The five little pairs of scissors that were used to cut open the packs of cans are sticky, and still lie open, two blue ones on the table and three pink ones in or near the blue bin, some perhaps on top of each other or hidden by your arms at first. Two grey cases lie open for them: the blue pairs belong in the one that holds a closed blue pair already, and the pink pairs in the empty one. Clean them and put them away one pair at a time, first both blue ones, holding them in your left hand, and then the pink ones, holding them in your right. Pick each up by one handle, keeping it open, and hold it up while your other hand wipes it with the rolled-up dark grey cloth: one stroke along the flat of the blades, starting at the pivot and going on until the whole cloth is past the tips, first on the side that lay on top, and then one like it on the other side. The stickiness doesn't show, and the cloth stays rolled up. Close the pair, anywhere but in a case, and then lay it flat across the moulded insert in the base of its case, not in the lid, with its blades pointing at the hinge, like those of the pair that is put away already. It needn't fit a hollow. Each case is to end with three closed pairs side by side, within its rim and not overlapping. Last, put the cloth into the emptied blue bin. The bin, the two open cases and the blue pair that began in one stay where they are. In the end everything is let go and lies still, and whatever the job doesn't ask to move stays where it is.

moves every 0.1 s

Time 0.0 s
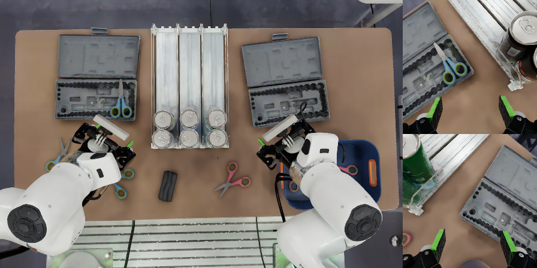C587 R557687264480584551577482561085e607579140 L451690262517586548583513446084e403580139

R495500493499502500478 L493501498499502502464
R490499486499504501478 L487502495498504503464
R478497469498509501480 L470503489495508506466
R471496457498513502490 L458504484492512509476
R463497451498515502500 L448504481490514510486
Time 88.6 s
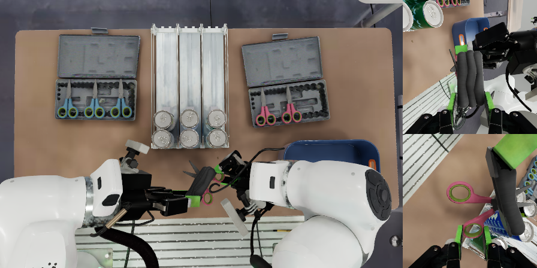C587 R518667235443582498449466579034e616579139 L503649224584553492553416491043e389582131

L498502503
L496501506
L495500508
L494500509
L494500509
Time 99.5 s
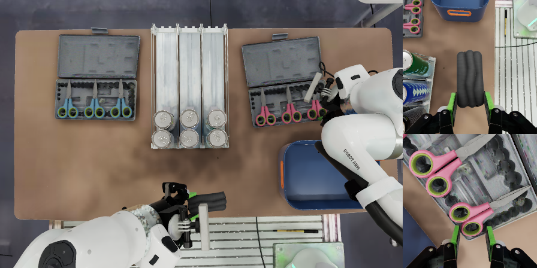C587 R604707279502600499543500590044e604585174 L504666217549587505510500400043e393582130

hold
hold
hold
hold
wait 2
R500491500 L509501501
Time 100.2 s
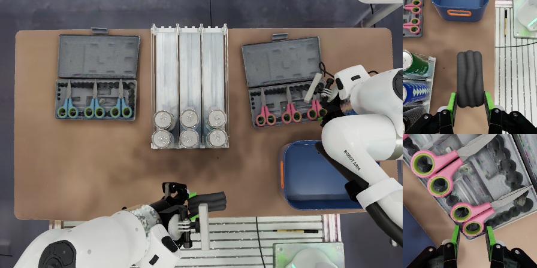C587 R604706278502600499543500590044e605584173 L504666217549587505510500400043e394581131

R500482500 L518503502
R506465498 L541506506
R514457497 L557509509
R529455494 L567510510
R538460493 L566509510
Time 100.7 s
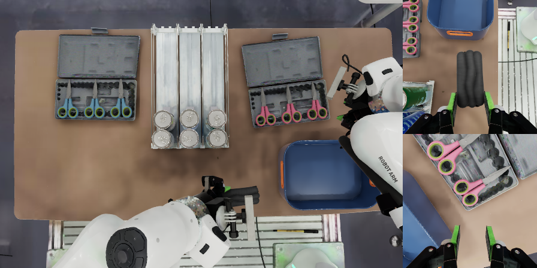C587 R612687277502600499543500590044e608581164 L528670221549587505510500400043e410581144

R543462492 L565508510
R541461493 L566508510
R540459492 L566510511
R541460492 L566509510
R539463493 L566509510
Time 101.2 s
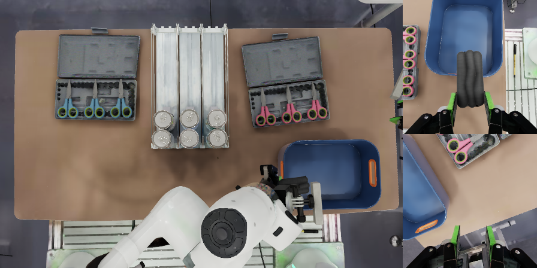C587 R634666274502600499543500590044e612580157 L562674226549587505510500400043e433590161

R536465494 L566509510
R525476496 L563511510
R516485497 L560512509
R505496499 L552513507
R502499500 L546514507
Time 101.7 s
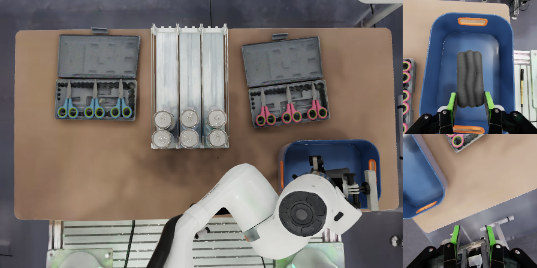C587 R644657272502600499543500590044e614580157 L592681231549587505510500400043e454607172

L531511505
L520508504
L508503501
L503501500
hold
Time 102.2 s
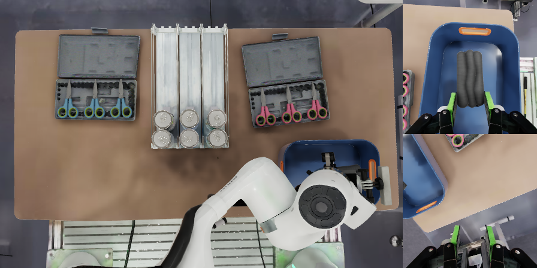C587 R644657273502600499543500590044e614580157 L598683232549587505510500400043e461616175

hold
hold
hold
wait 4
L500505501
L500510501
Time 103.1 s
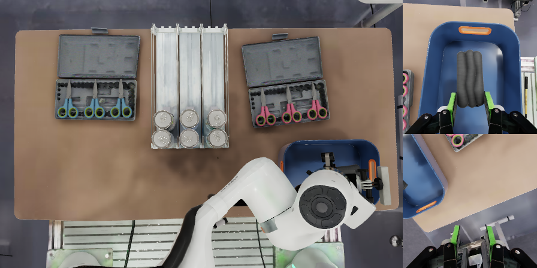C587 R644657273502600499543500590044e614580157 L599685233549587505510500400043e462617175

L501522500
L502530500
L503536500
L502536500
L501532499
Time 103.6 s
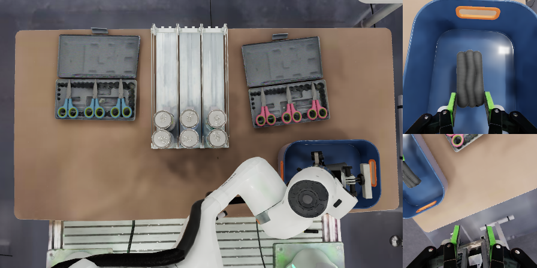C587 R644657273502600499543500590044e614580157 L599702233549587505510500401043e464622176

L501528499
L501519500
L501512500
L500504500499500499520
L500502499499500499520
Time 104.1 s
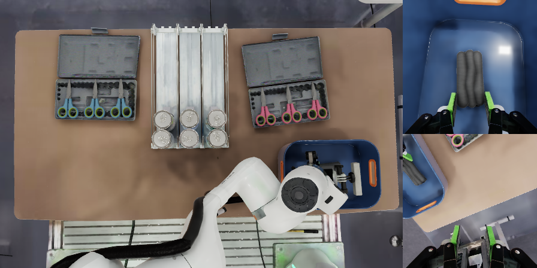C587 R644657273502600499543500590044e614580157 L599710233549587505510500401046e466625177

L500501499500500500520
L500501499500500500513
hold
hold
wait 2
L499493500
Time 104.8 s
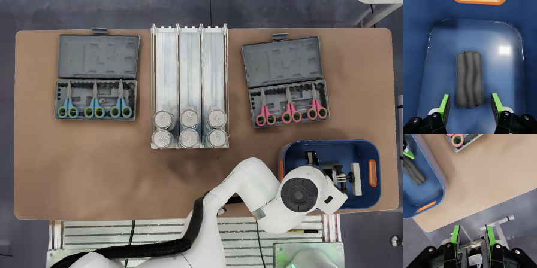C587 R644657273502600499543500590044e614580157 L600710233549587505510500401063e465624177

L498485500
L495467499
L491456498
L484452497
L479455497
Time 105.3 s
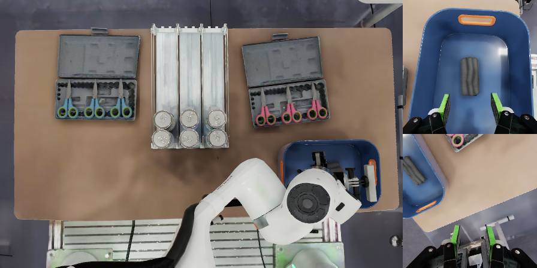C587 R644657273502600499543500590044e614580157 L596690233549587505510500401063e459614175

L468463495
L460466493
L447472492
L442474491
L441479491
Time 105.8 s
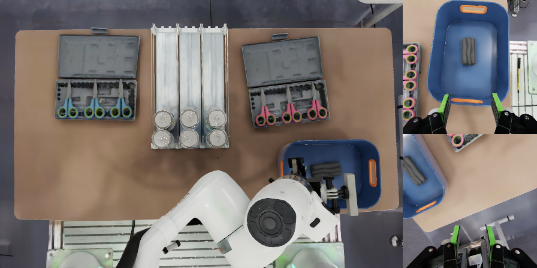C587 R644657273502600499543500590044e614580157 L572673229549587505511500401063e441595167

L444479490
L461485493
L474491495
L491498497
L497500498
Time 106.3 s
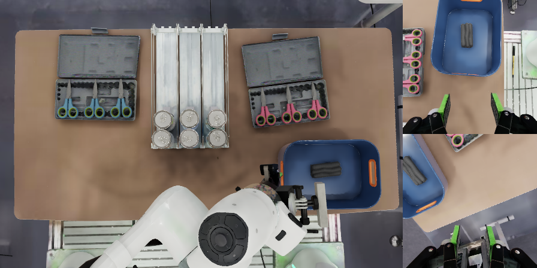C587 R644657273502600499543500590044e614580157 L557667226549587505511500401063e429587159

hold
hold
hold
hold
hold
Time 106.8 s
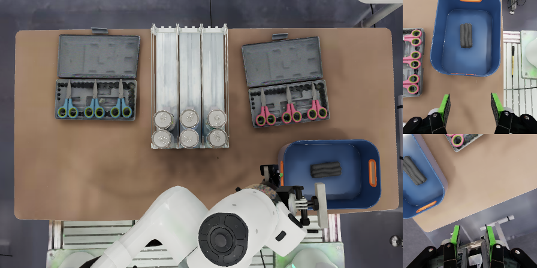C587 R644657273502600499543500590044e614580157 L557667226549587505510500401063e429587159

hold
hold
hold
hold
hold
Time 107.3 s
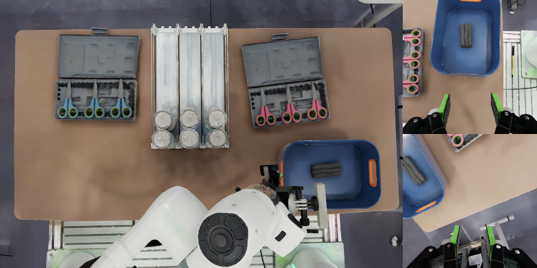C587 R644657273502600499543500590044e614580157 L557667226549587505510500401063e429586159

hold
hold
hold
hold
hold
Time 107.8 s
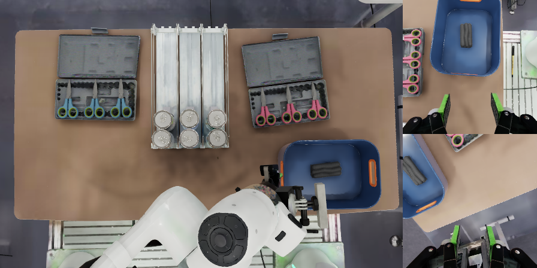C587 R644657273502600499543500590044e614580157 L557667226549587505510500401063e429586159

done
